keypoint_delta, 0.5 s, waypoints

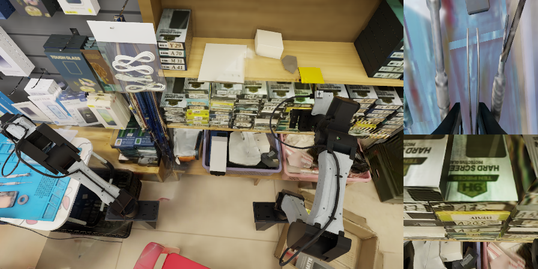R 361 619 458, 4 57 82, 100 -1 -4, 98. L -687 846 425, -22 97 6, 23 -1 97, 15. Camera 874, -1 86 52, 100 1 0

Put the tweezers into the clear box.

R500500500 L509447508495499503490497489
